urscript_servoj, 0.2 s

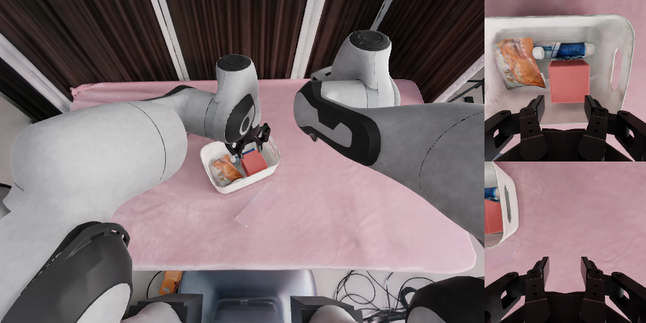R joints -2 4 4 -128 0 132 -67, 530 -230 200, -1 0 -100, 42 -91 0, 40. L joints -14 17 -12 -119 -6 131 -90, 498 -17 149, -13 -9 -99, 39 -92 3, 50. Camera 154 -23 866, 40 4 -92, 1 -100 -3
servoj([-0.0325, 0.0697, 0.0733, -2.2364, -0.0055, 2.2967, -1.1735]) # right
rq_move(135) # right
servoj([-0.2529, 0.2889, -0.2026, -2.0769, -0.1074, 2.2804, -1.5646]) # left
rq_move(106) # left

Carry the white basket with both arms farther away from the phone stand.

servoj([0.0115, 0.1644, 0.1063, -2.1483, -0.0023, 2.2539, -1.0811]) # right
servoj([-0.2033, 0.1814, -0.1919, -2.1918, -0.1540, 2.2991, -1.4884]) # left
rq_move(135) # left
